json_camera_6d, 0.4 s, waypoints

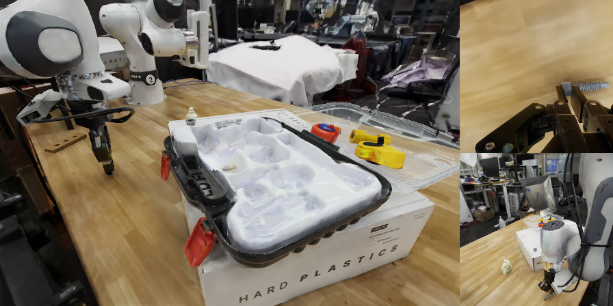R -289 29 555, 0 87 49, -43 -44 79, 10. Camera 330, 0 -87 -50
{"arm": {"position": [-0.289, 0.029, 0.555], "rotation": [-0.903, 0.209, -0.376, -0.430, -0.443, 0.787], "gripper": 0.010}}

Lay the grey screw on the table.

{"arm": {"position": [-0.287, 0.029, 0.557], "rotation": [-0.898, 0.222, -0.379, -0.439, -0.444, 0.781], "gripper": 0.000}}
